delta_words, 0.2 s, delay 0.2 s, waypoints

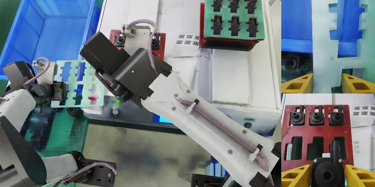R -30 481 261, 9 76 64, 99 -2 -12, 40. L -356 679 268, -5 88 47, 100 6 0, 32. Camera 880, -5 94 33, 100 6 0

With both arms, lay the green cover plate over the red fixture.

R right 83 up 28 near 9 tipaway 3 cw 6 tipleft 1 close 40 L left 16 up 11 near 33 tipaway 2 ccw 13 tipleft 2 close 32
